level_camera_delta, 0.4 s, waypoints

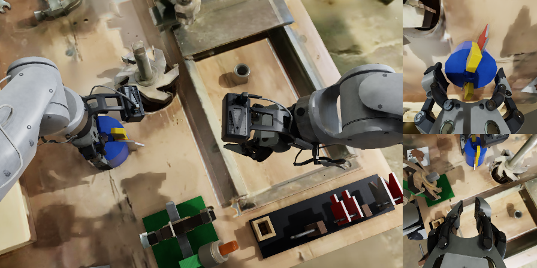R 50 639 205, -74 67 3, 4 0 100, 26. L -207 751 236, 14 99 4, 31 0 -95, 110. Camera 798, 0 95 32, 100 0 0

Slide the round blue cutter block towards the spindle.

R500500500500500500499 L502500507501500499486
